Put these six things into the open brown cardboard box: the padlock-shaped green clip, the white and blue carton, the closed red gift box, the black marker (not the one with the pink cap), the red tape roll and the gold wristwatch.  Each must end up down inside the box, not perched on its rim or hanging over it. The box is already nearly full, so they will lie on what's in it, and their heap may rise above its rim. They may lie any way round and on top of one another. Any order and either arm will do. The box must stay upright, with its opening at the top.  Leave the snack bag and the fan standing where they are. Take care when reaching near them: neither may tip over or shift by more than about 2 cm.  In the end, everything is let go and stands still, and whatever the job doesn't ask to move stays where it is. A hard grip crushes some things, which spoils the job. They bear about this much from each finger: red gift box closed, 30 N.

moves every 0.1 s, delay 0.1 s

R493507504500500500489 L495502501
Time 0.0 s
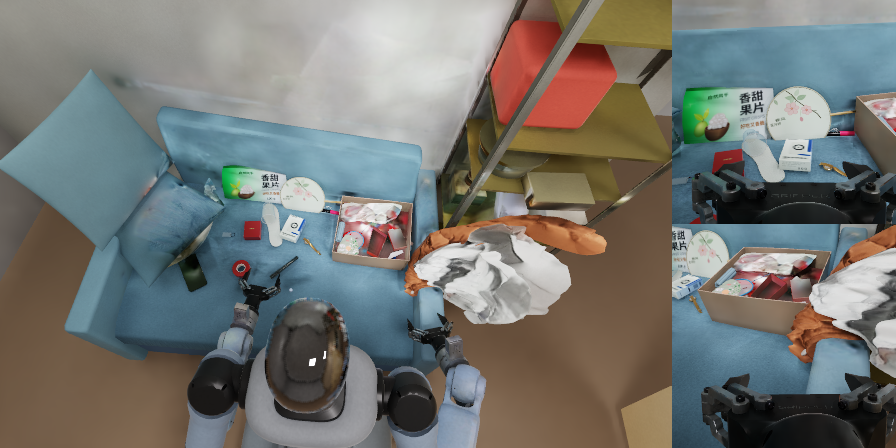C559 R579810346482559579598502521103e562770202 L445812388517529594598503481104e420788227

R485513507500500500489 L489505501
R478518510499498501476e516495501 L485507502499500501500e473493505
R476520512499497500482e526494502 L484508502e468492507
R473523509497494499473 L485509501497503502500
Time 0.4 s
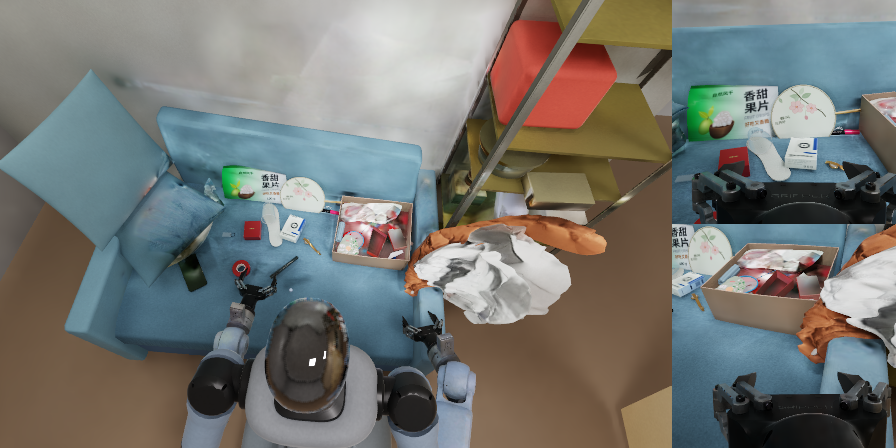C559 R574815350482559578598501522085e565770203 L441813388517529594598503481104e415787228

R471522509496492500481 L483511501494504503500
R472516510496492500473 L480510502494503504495
R471514509496492499481e529505515 L481508504495503503495
R468511508497492498475e529504516 L481508504494504503495
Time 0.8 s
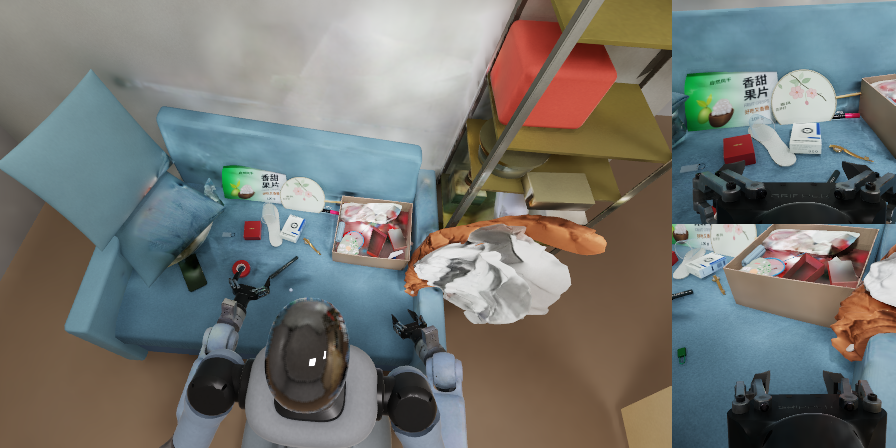C559 R562823353474564573595502532055e574772207 L436818388521536591597504476102e405784231

R467511507496492498484 L479508504493505504500
R466508507496493499490 L480507505493505504500
R466505508497493498500 L480508505493504504500
R465505507497493497500e571481538 L481508505493504504500
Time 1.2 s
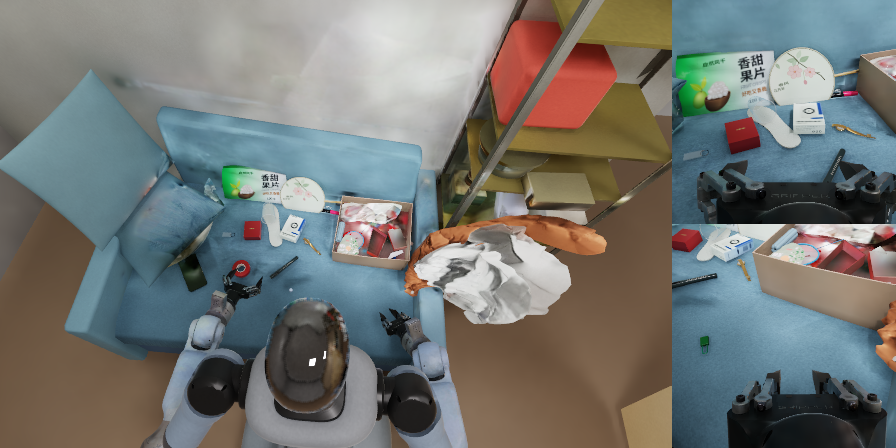C559 R550828355469569566591502541035e585774216 L429821389526547585595505468098e396782236

R465507505496492497500 L481508505493504504500e470487518
R465508503496492496500 L481508505493504504500e468484520
R466507504496493496500e557482572 L481510505493505504500
R465507504496493496500e545485578 L482510505493505504500
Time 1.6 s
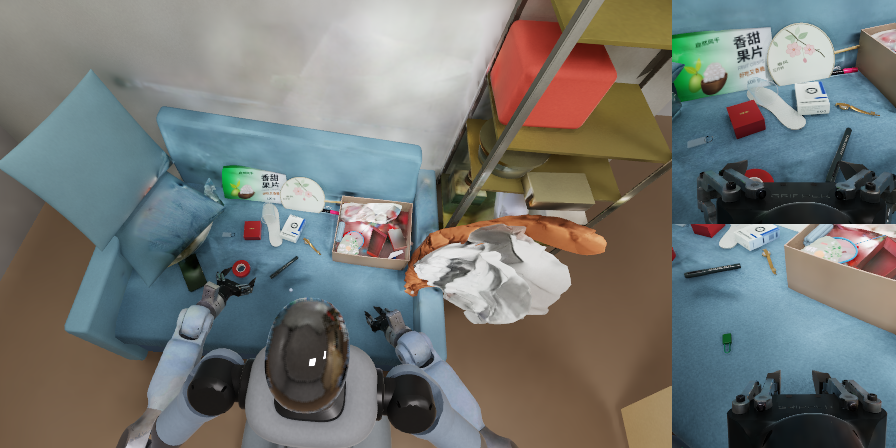C559 R536831357467574559588501548035e611767237 L423825390529557577592505461098e385777243

R467506506497493495500 L480510506493504504500
R468508507496493495500 L482511507493504504500e470478526
R468508508496494495500e511497581 L481513508492505504500e467473530
R470509511497494494500 L484514506493505504500
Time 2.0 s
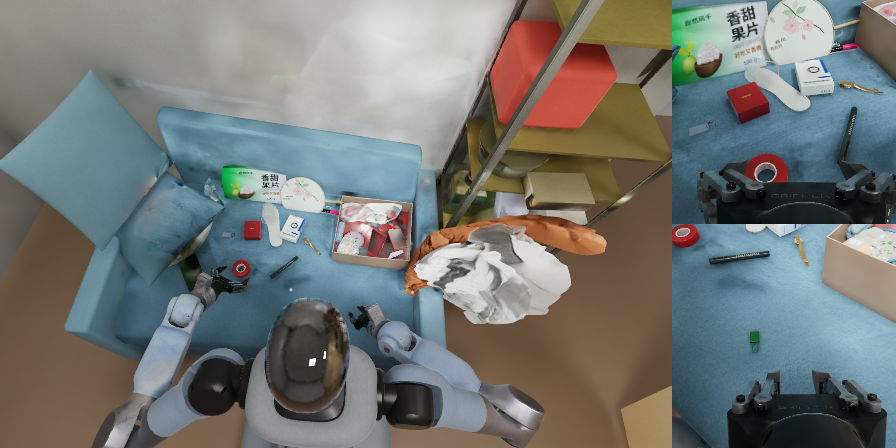C559 R522834357467579551583500555035e621764268 L416829392531566569589505455098e375771251

R468510511497494495500 L486512505494504503500
R469511510497495495500 L490511503494503503500e481478523
R482507508499497497500 L492506503496502502500e482477518
R485507507 L492511505496503502500
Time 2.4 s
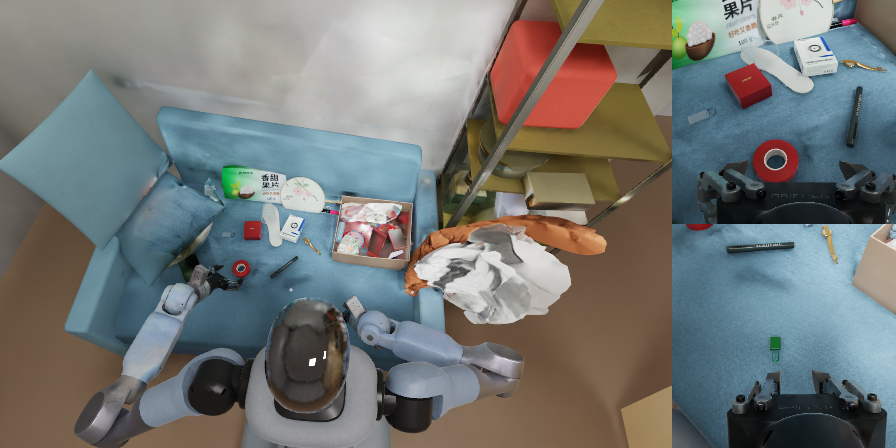C559 R510838360468584545579497561035e618766294 L411833393532572561586504450098e367763261

R486509506e489503525 L491517507495503502500
R484509505499500499500e489501529 L490516509495503503500e488482528
R489507506 L491513508496502503500e488480526
R490505505 L492510506497502502500
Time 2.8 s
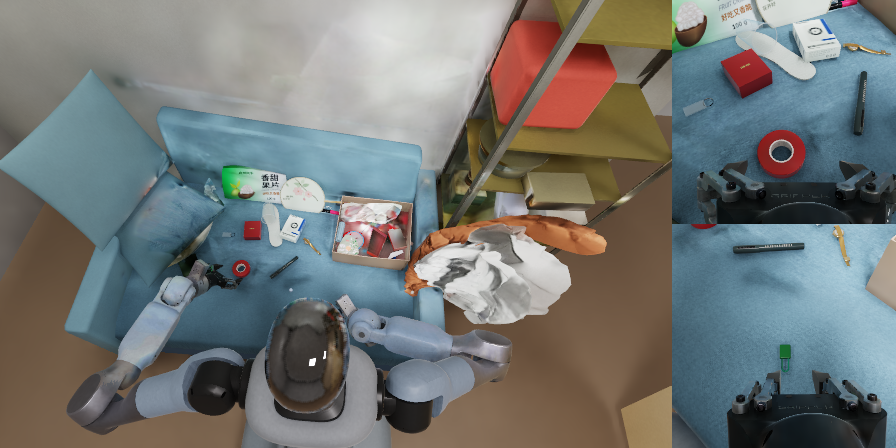C559 R504841362469584544579497562035e614767303 L409839395533577555584503446098e363758269

R495504502e497493517 L496507503
R497504502e499488520 L497505504
R498504505 L498505504e495489511
R497505504 L499505504e494487512
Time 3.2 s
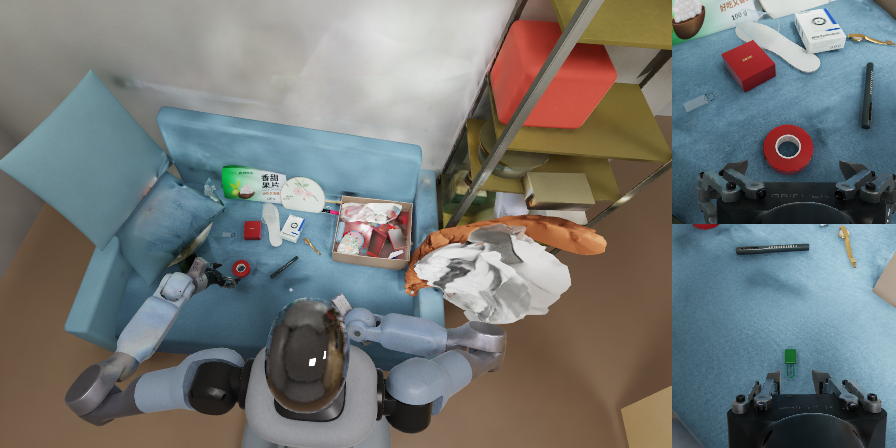C559 R501843362469584544579497562035e612766309 L407842397533578553583502445098e361755273

R497504503e497492516 L497506502
R497504503e497488520 L498506503
R498504505 L498506504
R498503503 L499504503e498494508
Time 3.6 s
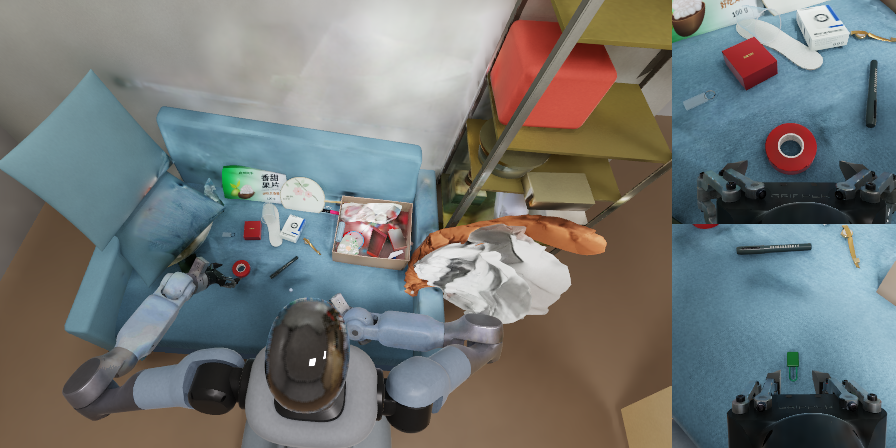C559 R499845363469584544579497562035e610763314 L407844398533578553583502444098e360753276

R499501502e498493509 Le497492506
Re500492508 L498500500
R501500502
hold
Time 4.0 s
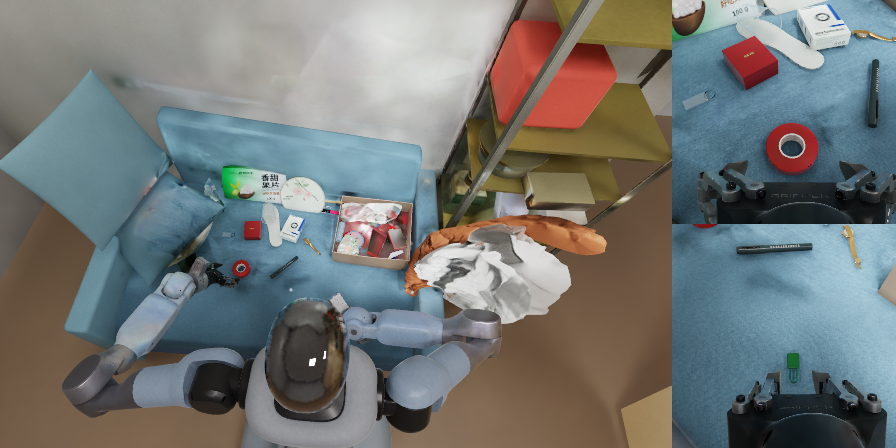C559 R499845364469584544579497562035e609762317 L407844398533578553583502444098e359752278

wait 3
R496511505
R493520510
R493523509
R495519507e490498515
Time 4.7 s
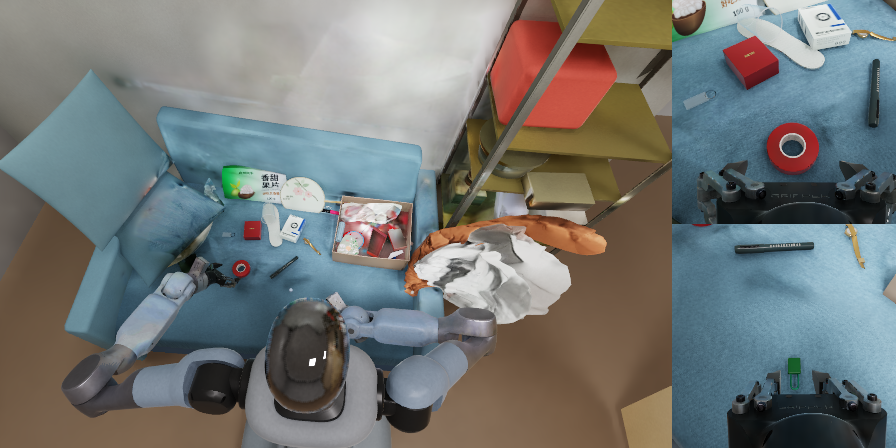C559 R497850366469584545579496562035e607764319 L406844398533578553583502445098e359751278

R496515505e492495516
R498511507
R499507504
R498506503
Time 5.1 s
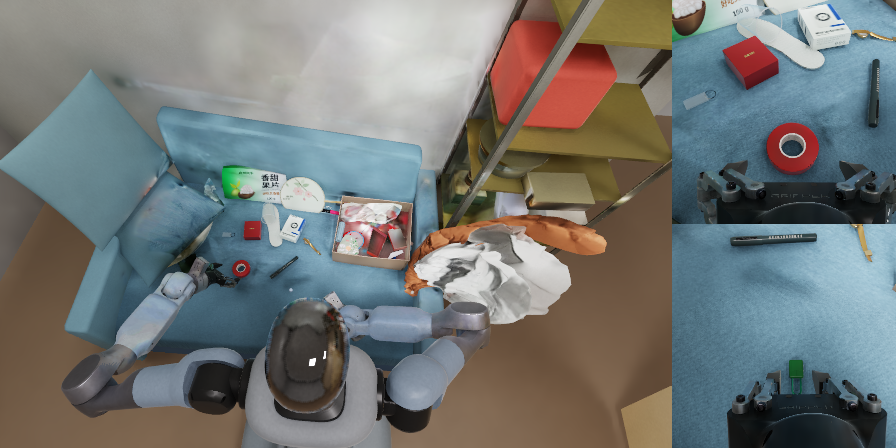C559 R495855368469584544579496561035e604764323 L406844398533578553583502444098e359751278

R498506502e496495509
R498506502e496494510
R499505503
R498505503
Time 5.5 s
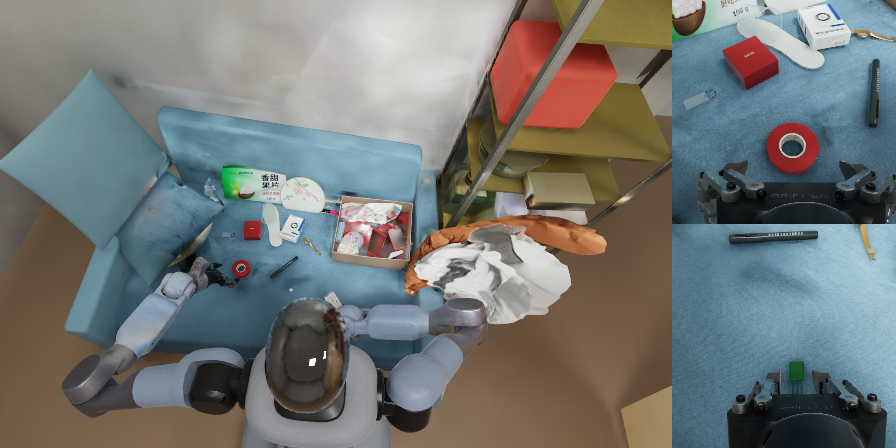C559 R494857369469584544579496561035e602763325 L406844398533578553583502444098e359751278

R498506503
R499504502
R500502500500499500465e498494506
R500501498500499500465e499493507
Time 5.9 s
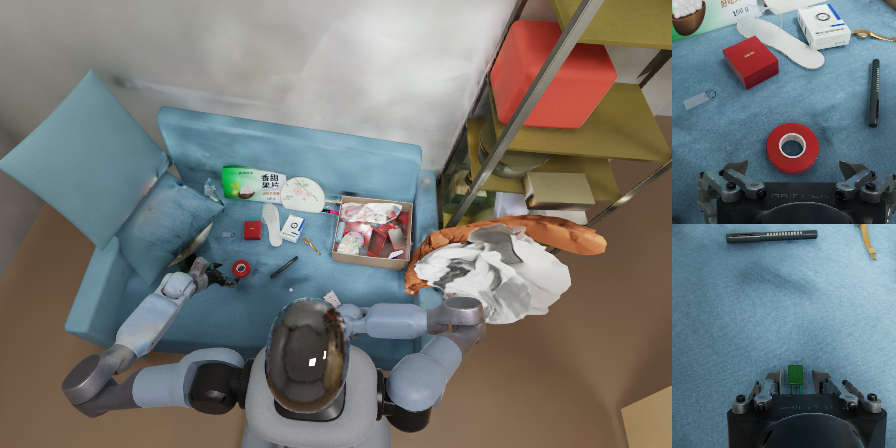C559 R494859371469584544579496562030e601763326 L406844398533578553583502444098e359751278

R500500500500500500476
R499500500500500500487
R500500500500500500487
R500500500500500500487
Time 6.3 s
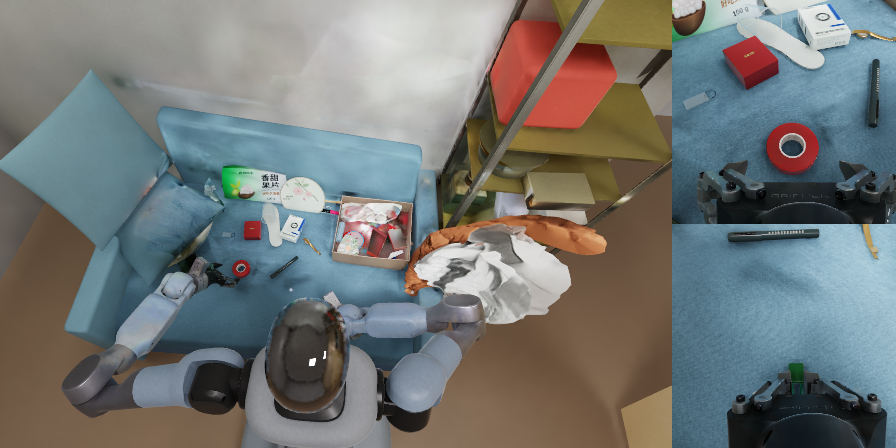C559 R494859370469584544578496562014e601761328 L406844398533578553583502444098e359751278

R502489500
R503478500
R507464511
R511457519501502501490
R515453530502504501490
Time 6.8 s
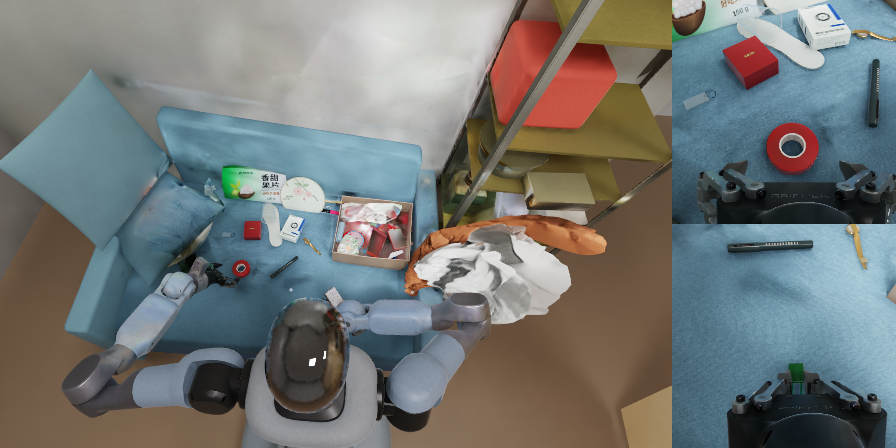C559 R496850372470585544579496561015e604757328 L406844398533578553583502444098e359751278

R516455533502505500490
R517461536502505500490
R516468535502504501490e507472505
R515475532501504501490e505473507
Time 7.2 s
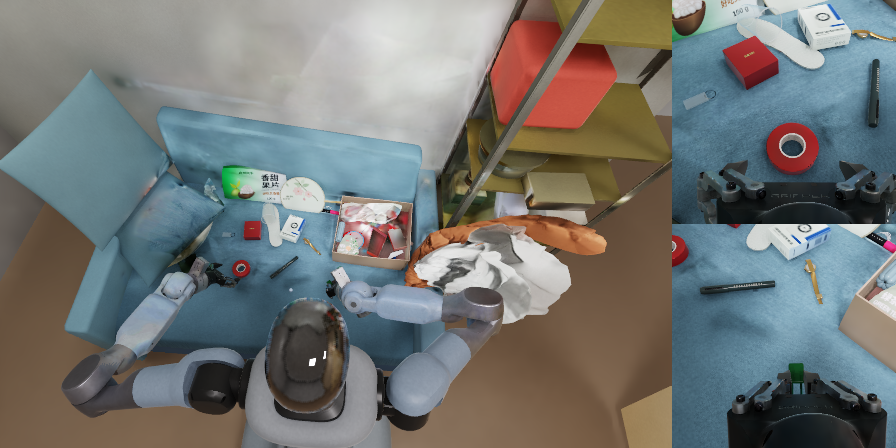C559 R502834385472584547583496556015e608748328 L406844398533578553583502444098e359751278

R516479531502504499490
R514483530501503499490
R514484531501503500490
R515485533501504501490e500480506
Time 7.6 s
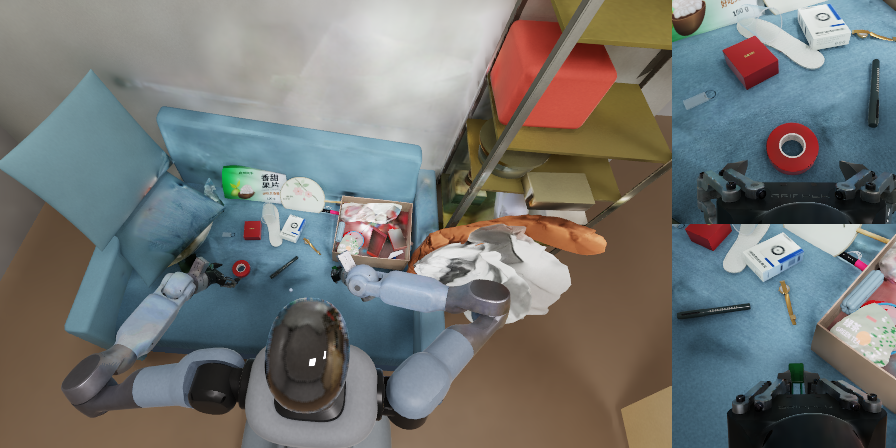C559 R507827396474583549585495553015e609740330 L406844398533578553583502444098e359751278

R515487532501504500490e499478508
R515488534502504499490
R513489532501503500490
R514491532501503501490
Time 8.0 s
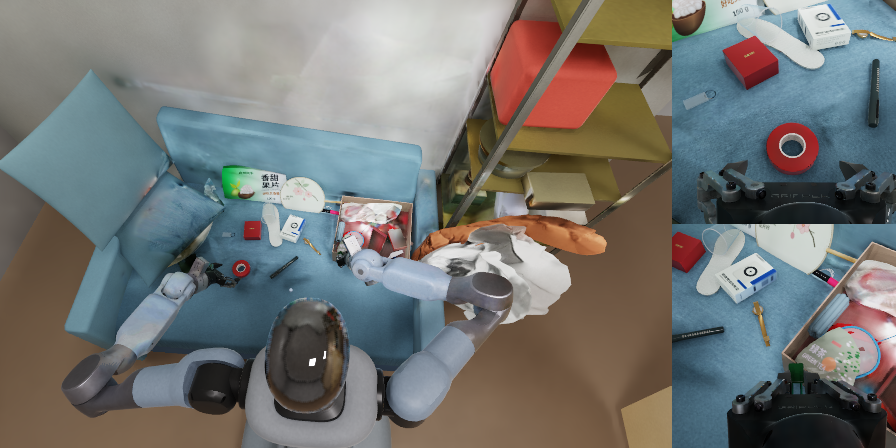C559 R512822409476583551587495548015e608734333 L406844398533578553583502444098e359751278

R514490535501504500490e494483509
R514492534501504500490e492481512
R514491535502504500490
R516496534501504500490
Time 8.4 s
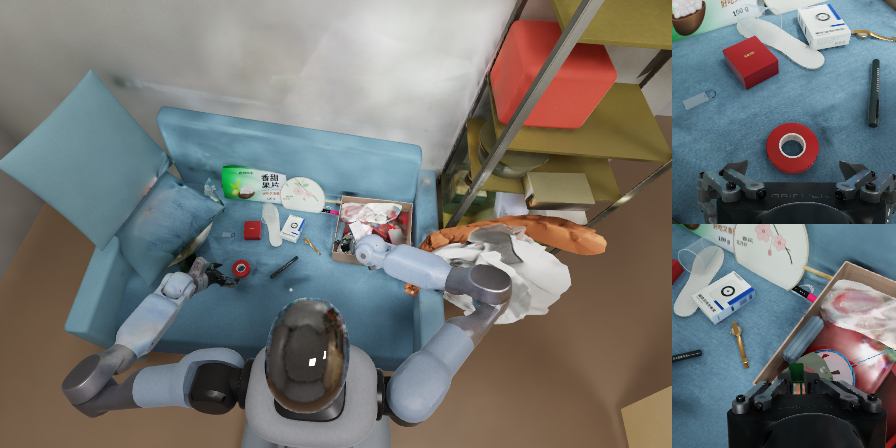C559 R517819422478582553590495544015e606729336 L406844398533578553583502444098e359751278

R514497533500503500490
R515499535501504500490e489489511
R515501535502504500490e488489512
R515508530501503499490
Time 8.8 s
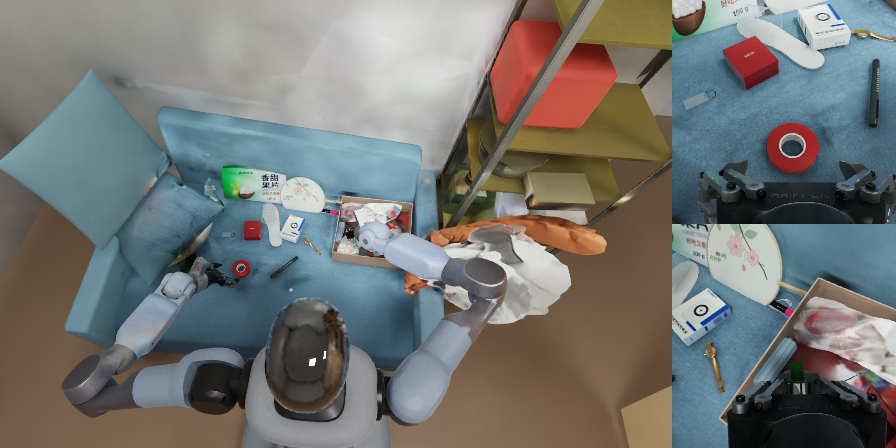C559 R521818434480581554591496540015e603727339 L406844398533578553583502444098e359751278

R515512526
R509509516
R507513509500502500490
R504515508e491495507
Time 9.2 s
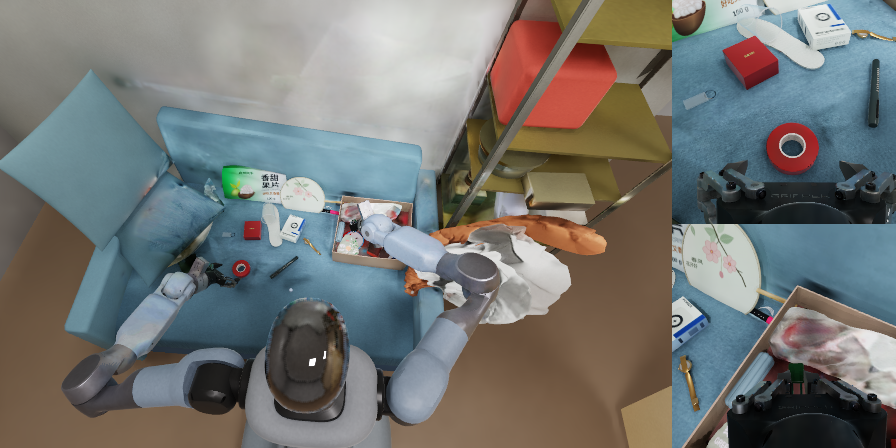C559 R525822443482581556592495538015e599727342 L406844398533578553583502444098e359751278

R504517506e490494508
R506510507
R504504506
R501505503
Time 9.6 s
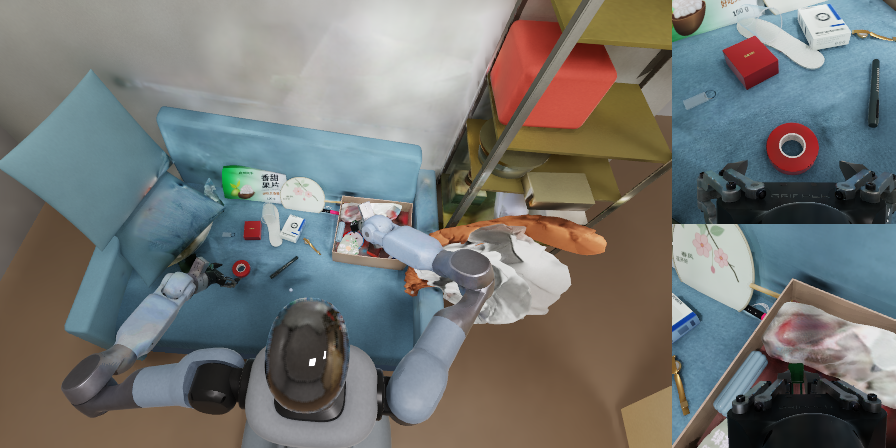C559 R527827446482581556593495537015e596726344 L406844398533578553583502444098e359751278

R500508500
R500509500e495496504
R500508500e494494505
R501505501
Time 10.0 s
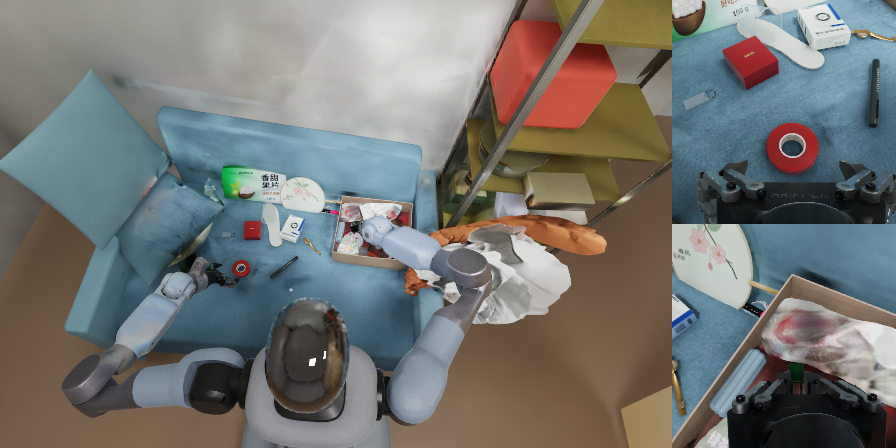C559 R527830446482581556593495537015e595726345 L406844398533578553583502444098e359751278

R501504502
R500503501
R500503500500500500517
R500502500500500500517
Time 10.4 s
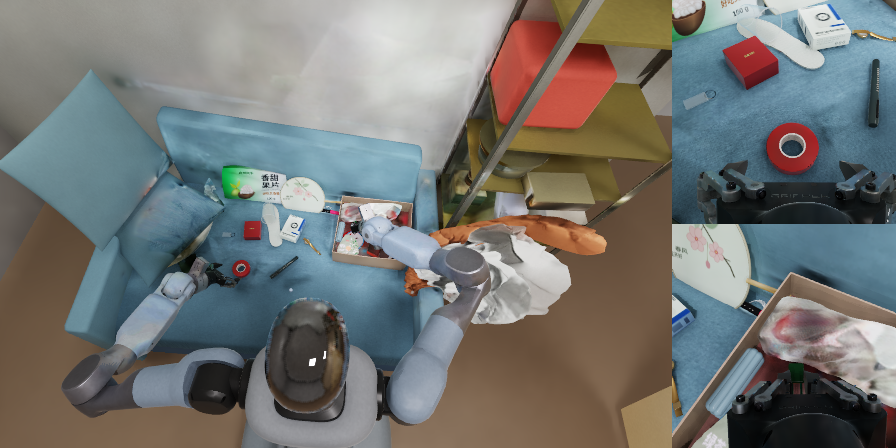C559 R527831447482581556593495537015e594726346 L406844398533578553583502444098e359751278

R500502500500500500515
R499501499500500500506e497495502
R499501499e497495502
hold
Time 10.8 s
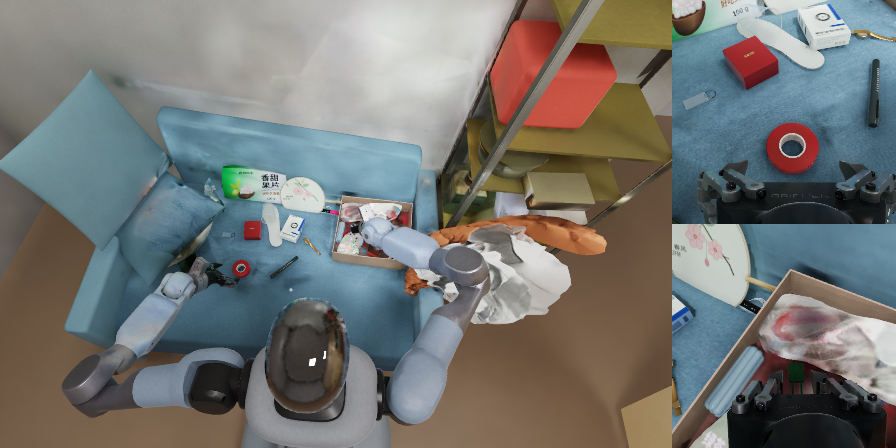C559 R527832446482581556593495537031e594725346 L406844398533578553583502444098e359751278

hold
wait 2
R501490496 L501502502
R502479492 L502504503
R506473485501500501500 L502505503
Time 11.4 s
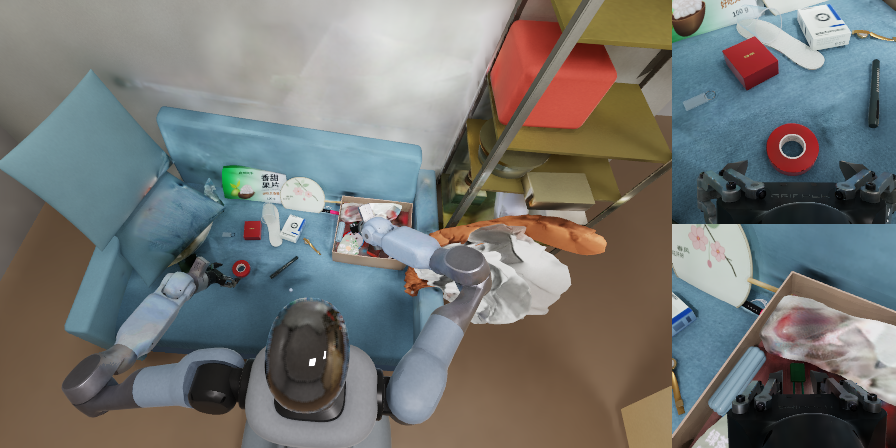C559 R527829445482581556593495537031e595723345 L407845399533578553583503444098e359752278

R508472478 L501506503501500499500e500499504
R506482481501500501500 L501504502e499496505
R504486479502499501510 L499505501
R508487473503499502510 L501504503
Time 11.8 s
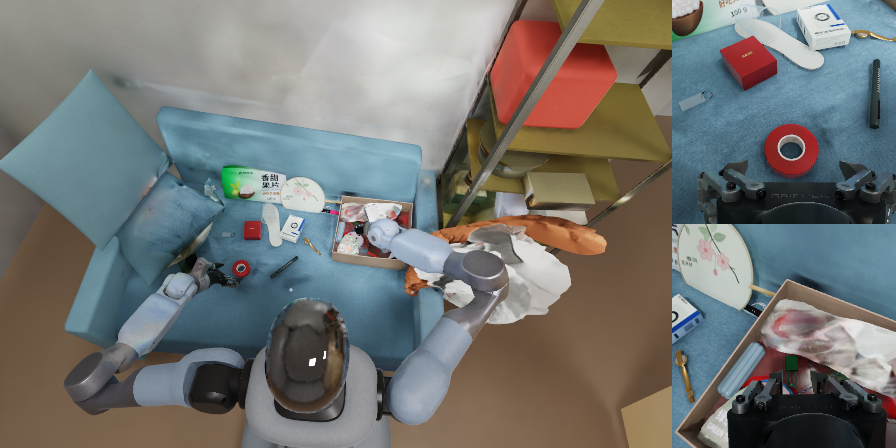C559 R530820439481580557593495537032e603718339 L408846400534578553583502444098e359752279

R512489468504499502514 L501505504501500499500
R511492466503499502509 L502506504
R510496463503499502513 L501506504501500499500
R511496465503499502509 L502505504e501502504
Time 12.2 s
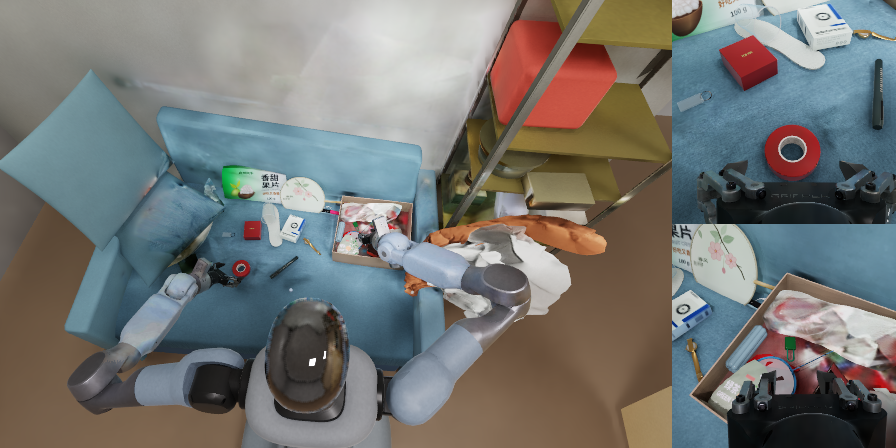C559 R536815427478576561593496537047e613717328 L408848401534577554583502444098e360754280

R511500464502499503512 L502505503501500500500e500501504
R511500465503499503508e523511462 L501505503501500500500
R512502464503499502505e521513460 L501505504
R510504463503499503500 L502506504501500499500
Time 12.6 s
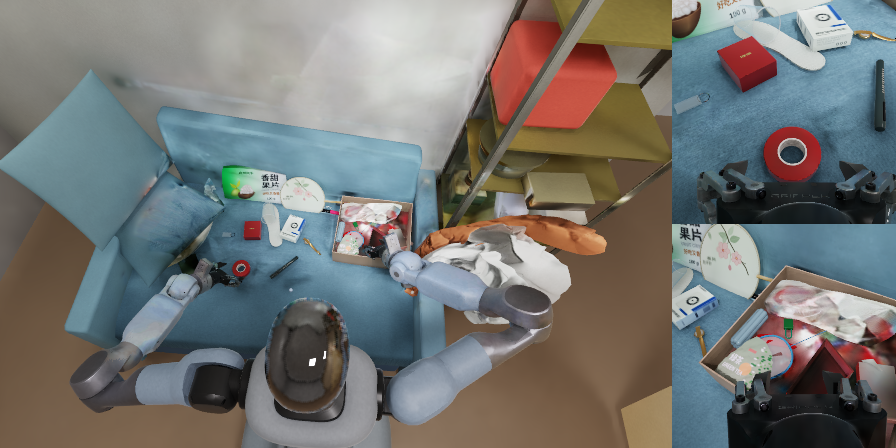C559 R542814415475572565592497538059e622718314 L409850402535576555583503444098e361755281

R510504465503499503500 L503506504
R511506463502499503500 L502506503501500499500
R511506464502499503500 L502505503
R512506464502500503500 L502506503501499499500
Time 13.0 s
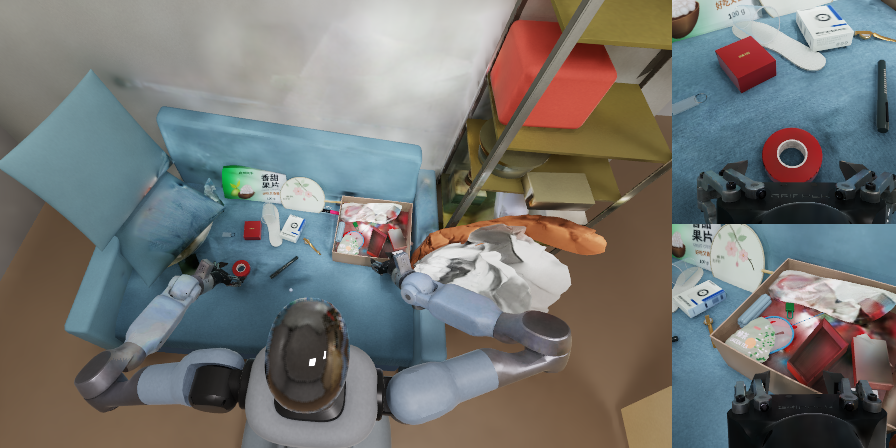C559 R547815402472567568592498540060e629721299 L410852403536574556583503444098e362758281

R512507463502500502500 L502505503
R512507462502499502500 L501505503
R511507464502499503500e504504455 L501503503501500500500
R507505477 L501502502
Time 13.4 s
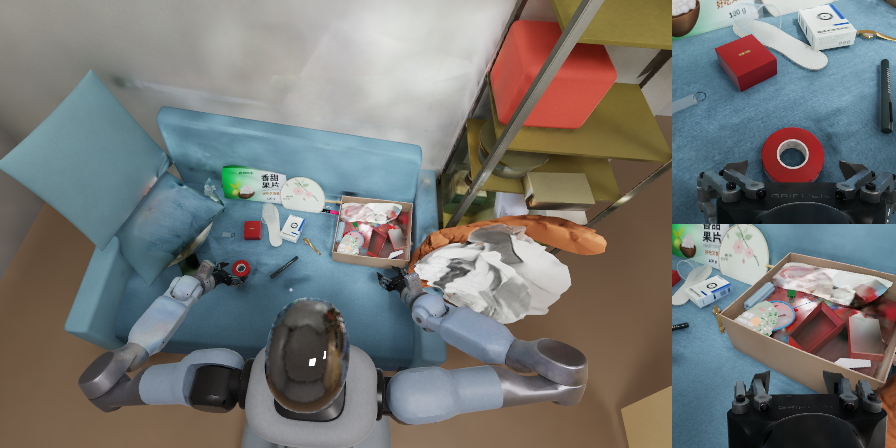C559 R552816388469563571591499541060e633721283 L410854404536574557583503445098e363760281

R506504481 L502505503
R506501482501500501500 L503508505
R508504481 L504507506
R505505483 L503506505
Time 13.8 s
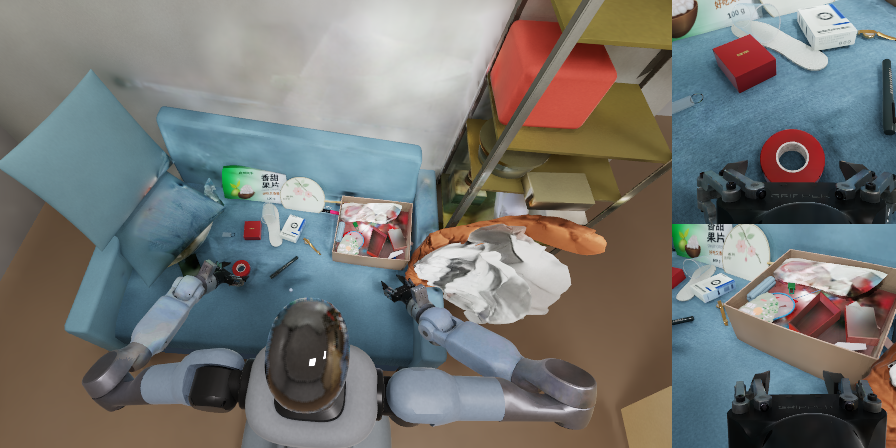C559 R556817381468562572591500541060e633722272 L411855406536573558583503444098e364762282

R504503487 L502505504
R502502491 L501504502
R502502493 L500502501500500500460
R502502493 L500501500500500500460
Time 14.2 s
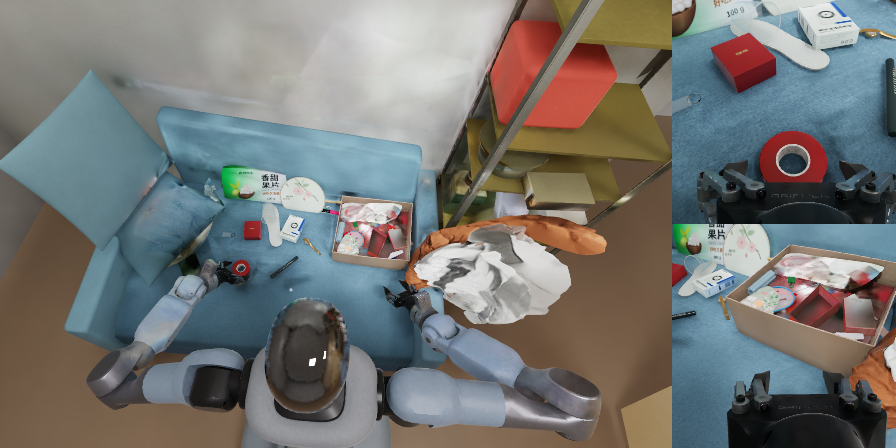C559 R557818377468562572591500541060e633721267 L412857407536573558583503444094e365764283

R502503492 L500501500500500500460
R502502493 L500501500500500500460
R502502492 L500501500500500500460
R502502492 L500501500500500500460
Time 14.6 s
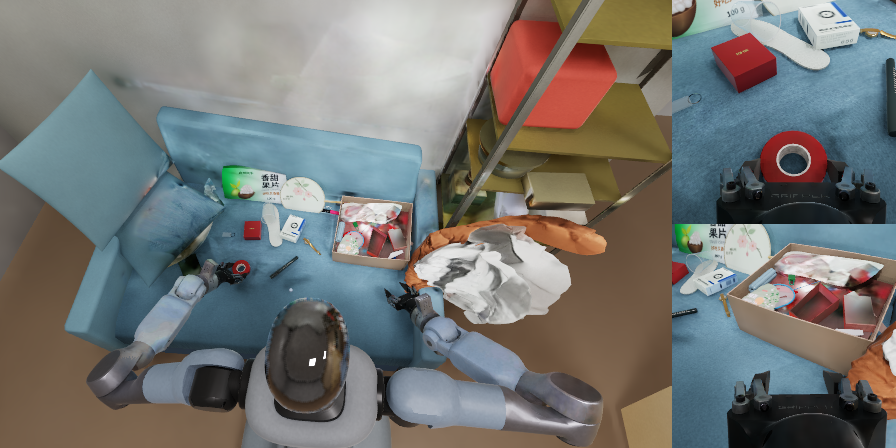C559 R558818375468562572591500541060e633721265 L412857407536573558583503444070e365764283

R501502494
R500502497
R500501498
R500501498
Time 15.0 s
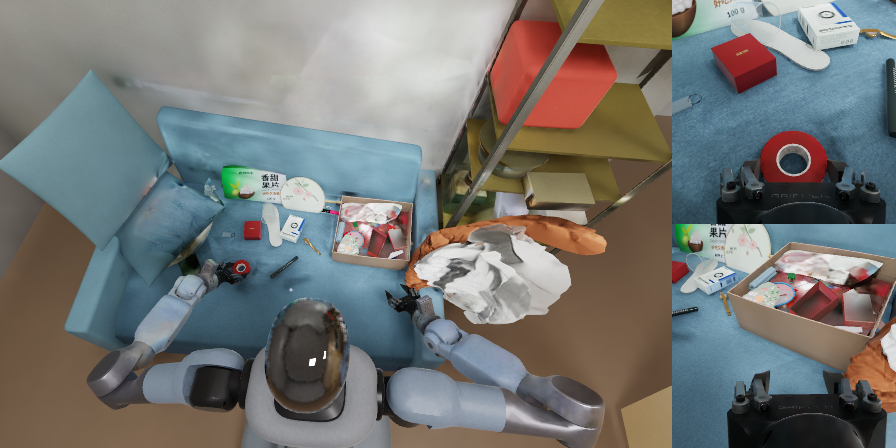C559 R558819373468562572591500541060e633720263 L412857407536573558583503444070e365764283

R500501498
R500501498
R500501499
hold
L501489498
L501478497
L513462500501501499490
L524453502
L534457503502503499490
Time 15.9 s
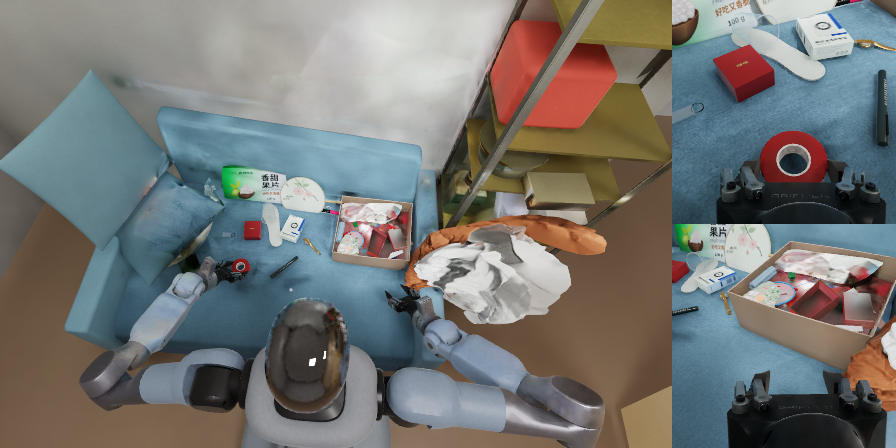C559 R558819373468562572591501541060e633720263 L414848406536574557583502445070e363760282

L537465504502504499490
L537472505502503498490
L537475506502503498490e501500512
L537479505502503498490e501500515
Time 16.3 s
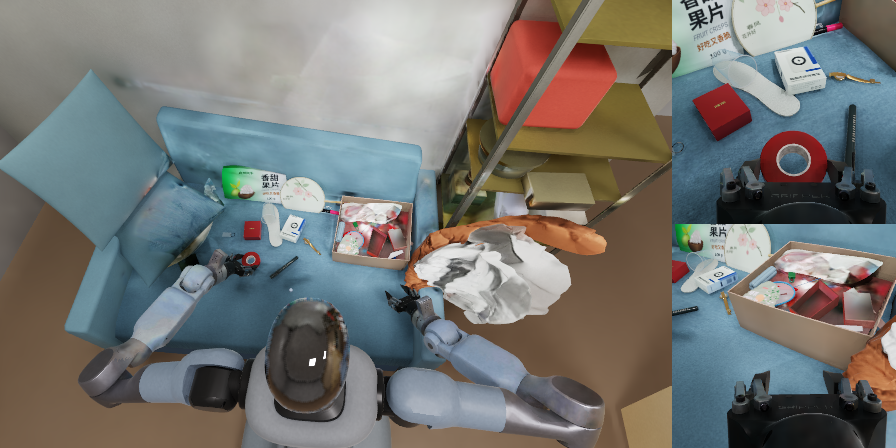C559 R558819373468562571591501541060e633720263 L427837407539572557581502442070e363760284

L536480506502504499490
L537482505502504499490
L537482506502504499490
L538483506502503498490e506505518
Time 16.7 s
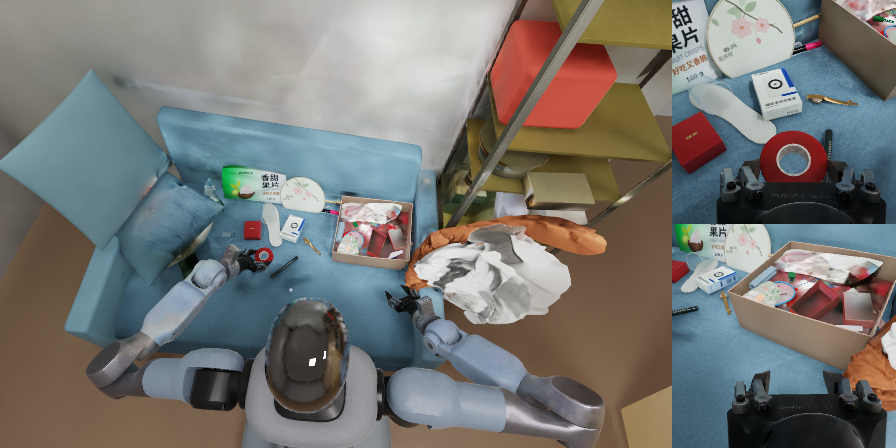C559 R558819373468562571591501541060e633720263 L441831409542571556579502439070e365763289

L537484507502503498490e505502521
L538485506502504499490
L538485506502504498490
L538485506502503498490
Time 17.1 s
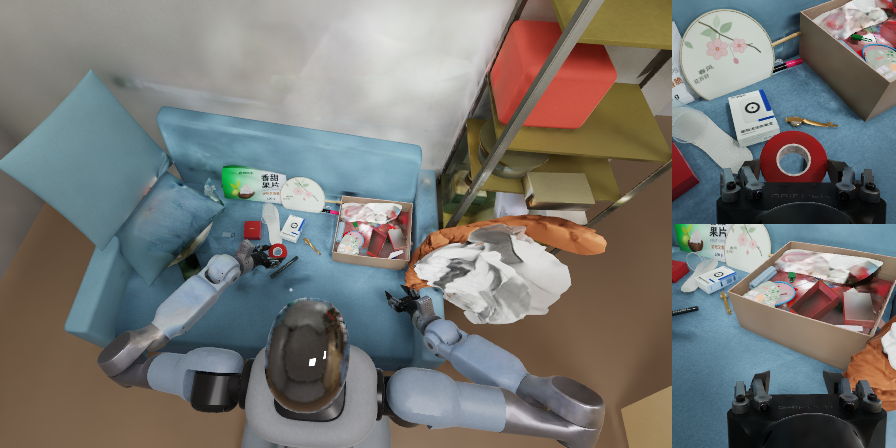C559 R558819373468562571591501541060e633720263 L455827412545570556576502435070e368766297

L536487506502503499490e508502523
L538486506502503498490e507498526
L537486506502504499490
L537488505502504499490
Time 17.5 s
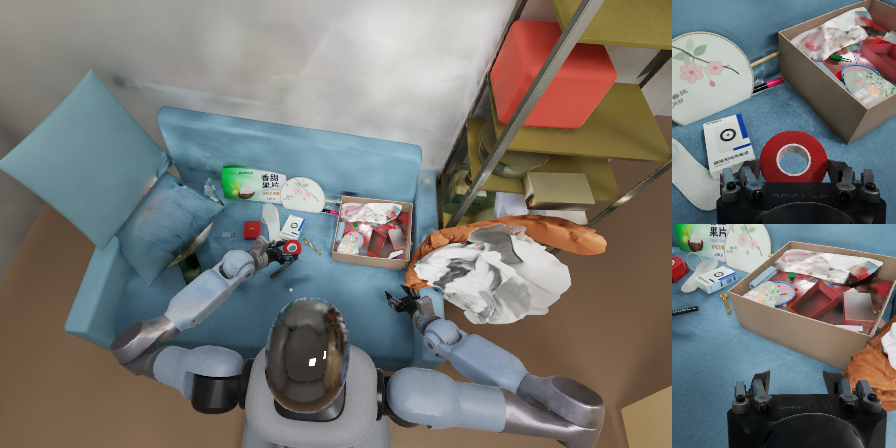C559 R558819373468562571591501541060e633720263 L469823414549568555574502433070e372769305

L536489506502503499490
L535489506502503499490e512498526
L536489506502503498490
L536489507502503498490
